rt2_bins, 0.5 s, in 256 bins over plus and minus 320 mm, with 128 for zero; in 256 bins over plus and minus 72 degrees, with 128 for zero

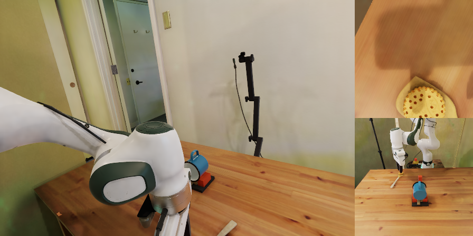R 348 -303 55, 5 -2 -100, 91 41 4, 55. Camera 90 -547 506, 75 60 -29, 59 -80 -13

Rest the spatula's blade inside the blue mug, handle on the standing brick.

0 155 119 131 128 132 198 144
